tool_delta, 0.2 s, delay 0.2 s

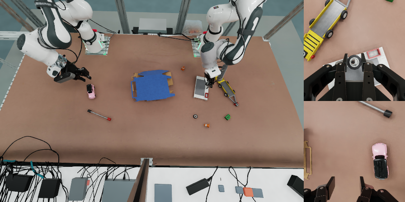R -452 738 411, 33 94 -1, -93 33 -14, 50. L 473 831 413, 45 86 -26, -52 2 -85, 32. Camera 932, 1 95 32, 100 -1 0

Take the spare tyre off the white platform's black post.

R500500500500500500500 L532495444498503501468
